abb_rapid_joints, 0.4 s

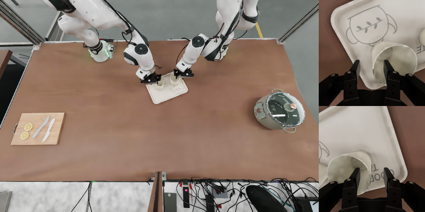R joints 31 22 24 -123 -8 151 59, 331 -25 80, 0 15 -99, 1 -99 -15, 44. L joints -21 3 -30 -152 -11 162 -41, 286 175 78, 1 -15 -99, 1 -99 15, 46. Camera 824 24 937, -33 -1 -94, 0 100 -1
T_ROB_R: MoveAbsJ [30.9,22.4,23.6,-123.5,-7.8,151.0,58.6], vmax, fine, tool0;
T_ROB_R: g_MoveTo 44.4;
T_ROB_L: MoveAbsJ [-21.0,3.5,-29.7,-152.5,-11.0,162.1,-41.1], vmax, fine, tool0;
T_ROB_L: g_MoveTo 45.7;

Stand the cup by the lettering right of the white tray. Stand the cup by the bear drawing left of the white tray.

T_ROB_R: MoveAbsJ [31.4,23.5,23.1,-122.9,-8.4,151.6,59.1], vmax, fine, tool0;
T_ROB_R: g_MoveTo 44.7;
T_ROB_L: MoveAbsJ [-20.9,5.0,-29.5,-152.0,-9.9,162.9,-41.7], vmax, fine, tool0;
T_ROB_L: g_MoveTo 45.3;
